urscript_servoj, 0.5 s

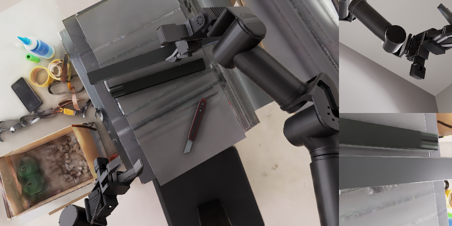R joints -67 -20 62 -54 -11 23 70, 606 -61 293, 4 60 -80, 100 -3 3, 37. L joints 9 58 -29 -98 163 59 -25, 325 158 367, 47 -78 42, 43 62 66, 65. Camera 395 -21 1116, 3 3 -100, -35 -94 -4
servoj([-1.1655, -0.3504, 1.0905, -0.9411, -0.1956, 0.3958, 1.2290]) # right
rq_move(166) # right
servoj([0.1564, 1.0048, -0.5127, -1.7142, 2.8370, 1.0371, -0.4424]) # left
rq_move(99) # left

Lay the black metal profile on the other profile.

servoj([-1.1356, -0.2499, 1.0901, -0.7079, -0.1636, 0.2606, 1.2099]) # right
rq_move(196) # right
rq_move(96) # left
